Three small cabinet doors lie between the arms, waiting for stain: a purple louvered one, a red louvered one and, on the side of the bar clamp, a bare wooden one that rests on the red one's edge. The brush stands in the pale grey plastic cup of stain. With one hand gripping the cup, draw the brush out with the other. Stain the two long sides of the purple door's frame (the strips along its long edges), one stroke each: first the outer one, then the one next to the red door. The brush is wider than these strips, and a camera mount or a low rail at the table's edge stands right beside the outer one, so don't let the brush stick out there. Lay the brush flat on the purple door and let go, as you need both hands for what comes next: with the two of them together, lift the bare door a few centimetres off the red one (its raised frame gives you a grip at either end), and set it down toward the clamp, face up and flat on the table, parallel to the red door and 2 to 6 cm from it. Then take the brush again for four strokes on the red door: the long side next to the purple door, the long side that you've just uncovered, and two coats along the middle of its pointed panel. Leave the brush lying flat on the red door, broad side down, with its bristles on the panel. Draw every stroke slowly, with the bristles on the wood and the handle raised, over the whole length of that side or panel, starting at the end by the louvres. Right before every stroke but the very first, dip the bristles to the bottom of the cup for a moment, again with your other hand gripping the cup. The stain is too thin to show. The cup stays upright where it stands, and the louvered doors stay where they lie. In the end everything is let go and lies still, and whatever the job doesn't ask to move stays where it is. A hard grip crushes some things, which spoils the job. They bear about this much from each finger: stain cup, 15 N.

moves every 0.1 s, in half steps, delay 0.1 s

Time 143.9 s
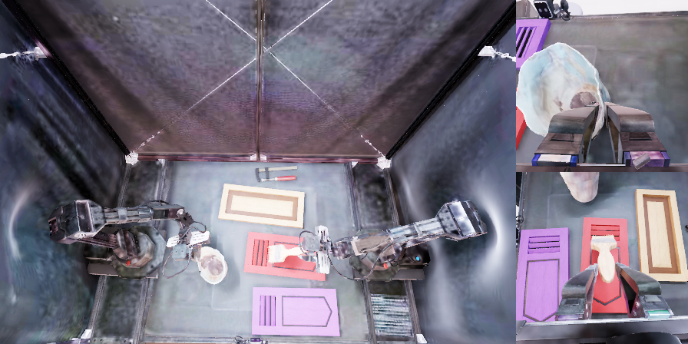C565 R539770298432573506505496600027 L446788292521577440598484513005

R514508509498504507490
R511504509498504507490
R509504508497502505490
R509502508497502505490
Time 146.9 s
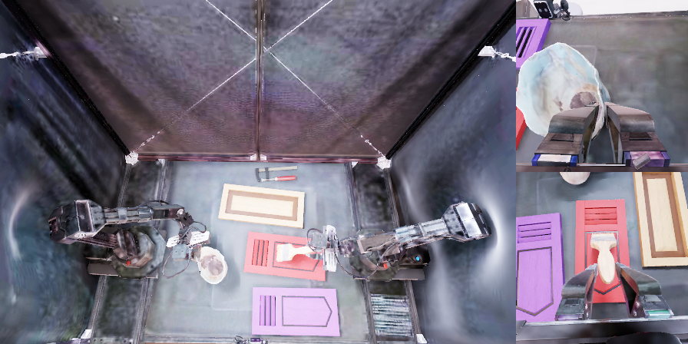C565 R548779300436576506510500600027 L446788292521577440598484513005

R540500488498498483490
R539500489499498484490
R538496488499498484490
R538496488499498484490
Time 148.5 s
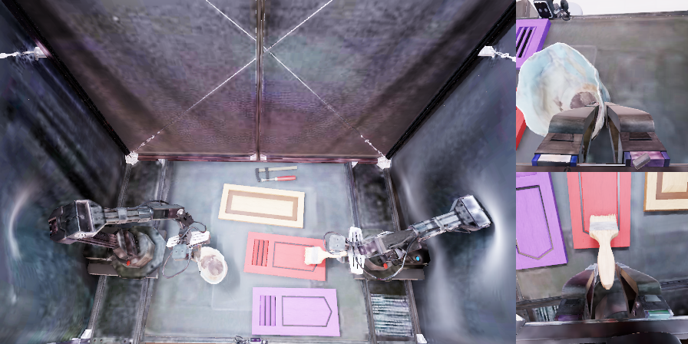C565 R577779297465594504511500599027 L446788292521577440598484513005

R525496491499498490490
R520496493500498492490
R520496493499496493490
R519496494499496493490
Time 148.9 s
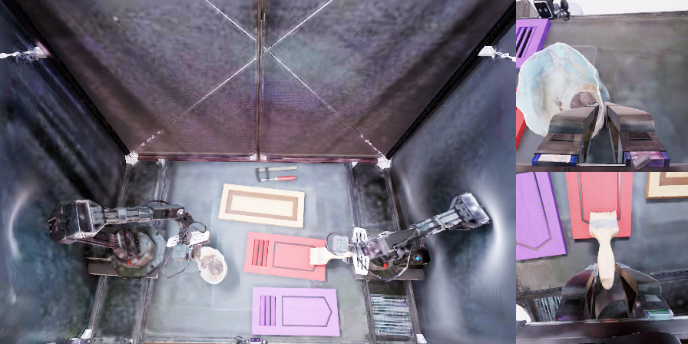C565 R582778297470595504511500599027 L446788292521577440598484513005

R517496495499498493490
R512496495500496494490
R512496495500498494490
R513496494499498493490
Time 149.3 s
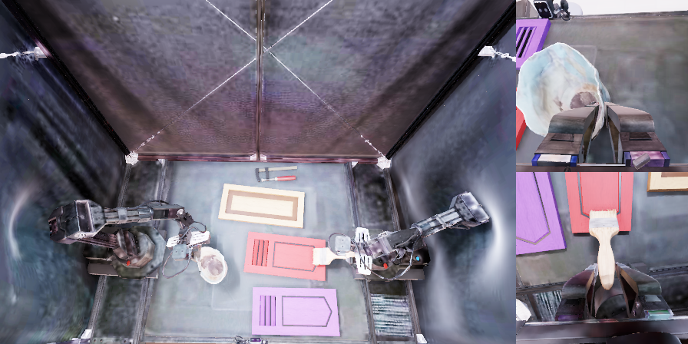C565 R584778297473596503511500599027 L446788292521577440598484513005

R512496492499498496490
R506496495
R502496496
R500496497
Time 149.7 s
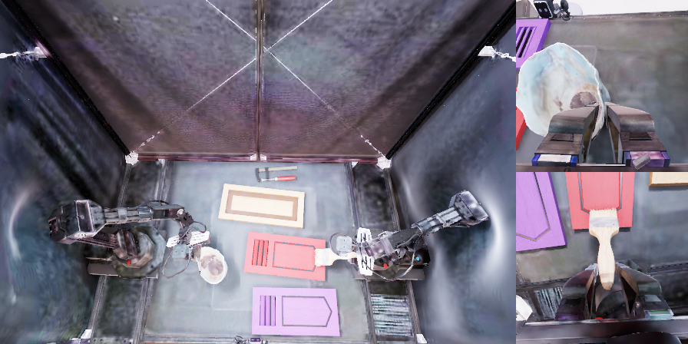C565 R586778296475597503511500599027 L446788292521577440598484513005

R500496497
R500496497
R500496497
hold
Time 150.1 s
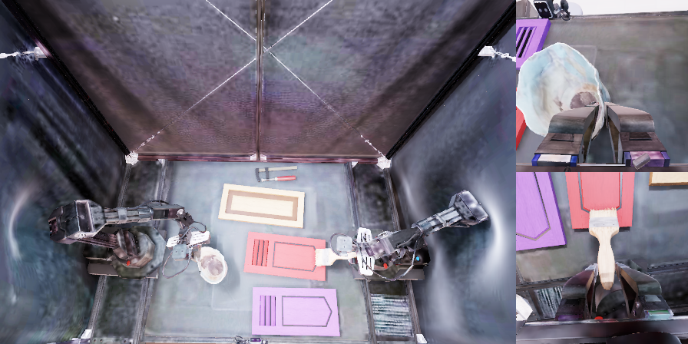C565 R586778296475597503511500599027 L446788292521577440598484513005

hold
hold
hold
hold
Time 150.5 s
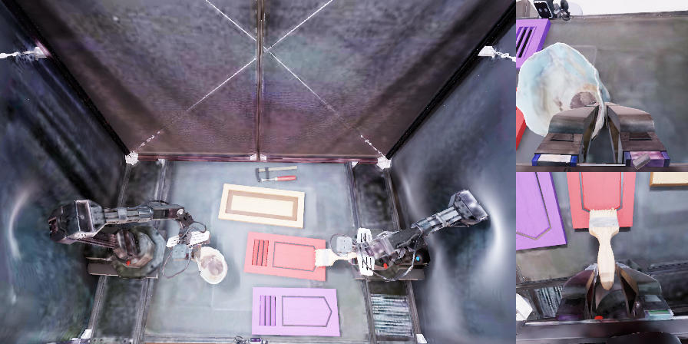C565 R586778296475597502510500599027 L446788292521577440598484513005

hold
R500478500
R499456501 L503500500
R471450504500502503490 L501500501
R449454508497504505490 L504498504
R453470510497508505490 L503500503
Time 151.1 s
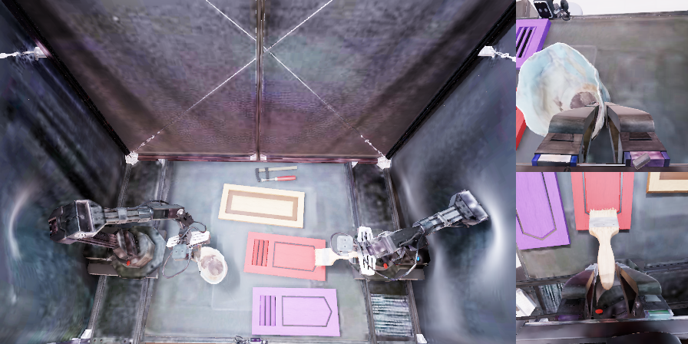C565 R584771296475597502509500600027 L446788292521577440598484513005

R444490512500504508490 L504500504
R431504510499496511490 L504500504
R418512514499494514490 L505500506500498500500
R441510512498498510490 L504500504
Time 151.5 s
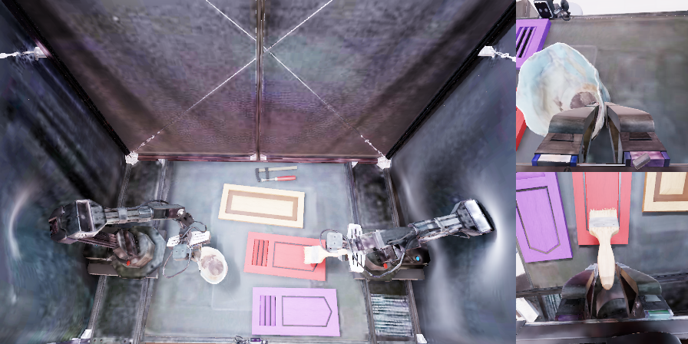C565 R573770297471596502509501600027 L447788293521577440598484513005

R440510511499494511490 L505500506
R431510510501490513490 L505500506
R420512515502488517490 L505500509
R441506512501492513490 L504500507
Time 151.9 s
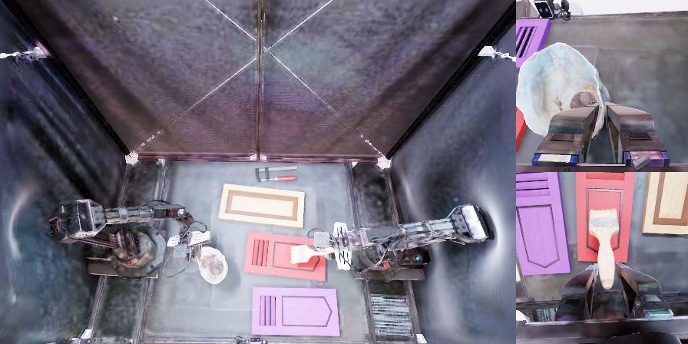C565 R561773299465594500502501600027 L447788293521577439598484513005

R453516510501494513490 L505500509
R454530509501492513490 L505500509500496500500
R470542508501496510490 L505500509
R490548506 L505500509
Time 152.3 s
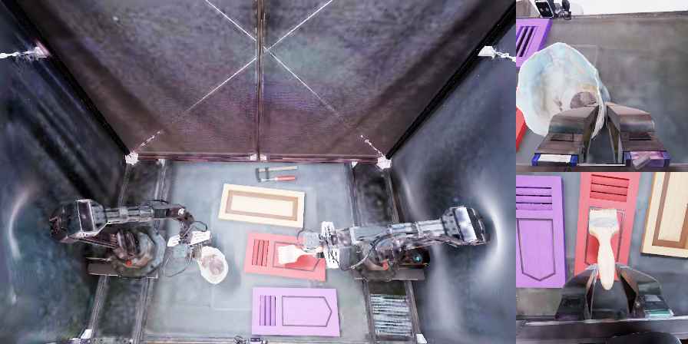C565 R552776300459591499496500600027 L447788293521577439598484514005

R510550505 L505500509
R524554506 L504500507
R534558505 L504500507
R539564505 L502500506
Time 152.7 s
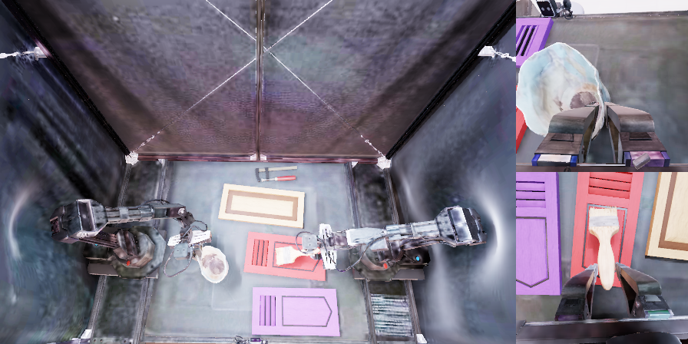C565 R553786300458591499496500600027 L448788294521577440598484514005

R541566507
R534560505
R528550504
R522544504
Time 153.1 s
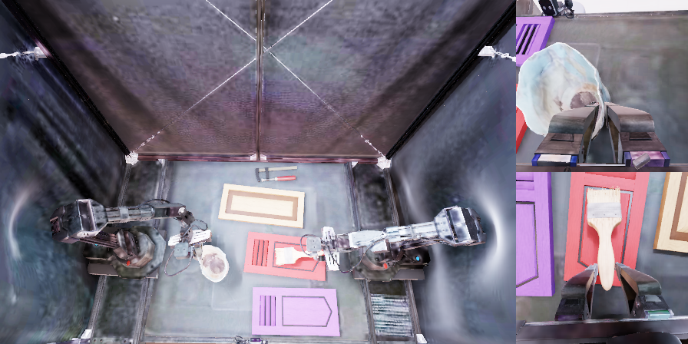C565 R557795300457590498496500600027 L448788294522577440598484515005

R520538504
R518534505
R517528504500504497490
R514518504
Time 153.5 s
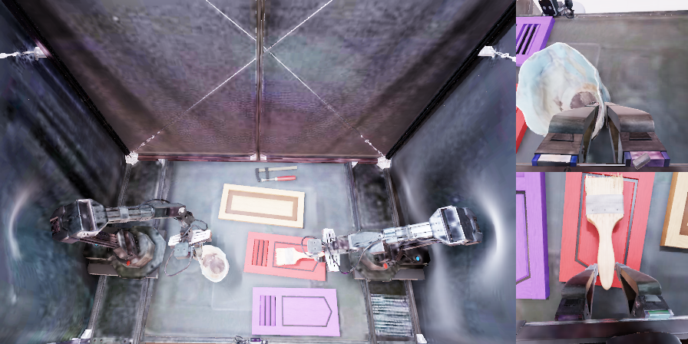C565 R559800301457590499496500600027 L448788294522577440598484515005

R514516504
R515520502
R515524502
R514522501
